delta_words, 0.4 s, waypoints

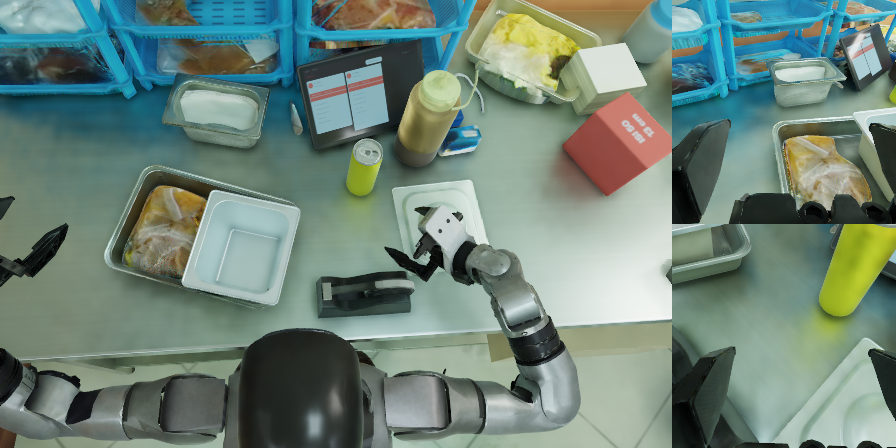R 162 749 272, -63 56 54, 61 -6 79, 80. L -352 622 234, 44 26 86, 90 -7 -43, 81. Camera 862, 6 93 35, 100 -7 0

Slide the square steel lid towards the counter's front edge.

R right 77 down 60 away 60 tipnear 8 cw 14 tipright 2 open 1 L right 0
